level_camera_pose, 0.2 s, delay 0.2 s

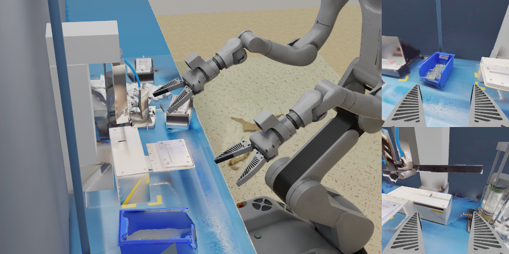R -103 951 1745, -81 44 -39, -45 -3 89, 119. L 112 957 1322, -79 46 -41, -45 1 89, 119. Base. Camera 1143, 0 52 86, 100 0 0
R474738686419544461455497589119 L528739581421546459455501589119 B500500500

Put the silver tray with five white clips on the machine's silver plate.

B520497517
